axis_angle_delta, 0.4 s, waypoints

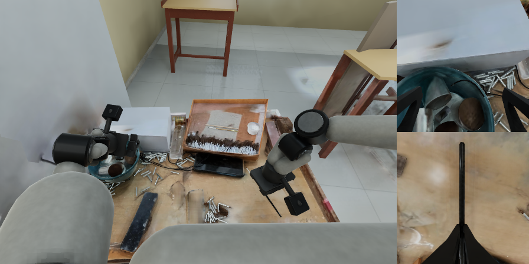R 333 -142 73, -1 0 -100, -39 92 1, 4. L 485 294 121, 68 -15 -72, -21 -98 0, 89. Base. Camera 63 62 612, 69 -2 -73, -1 -100 1

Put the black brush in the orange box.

right position: 2.9 0.6 2.1; rotation: 0.07 0.02 -1.00 19.4; gripper: 0.0
left rotation: -0.49 0.82 -0.30 0.1; gripper: 9.0
base: 0.0 0.0 0.0
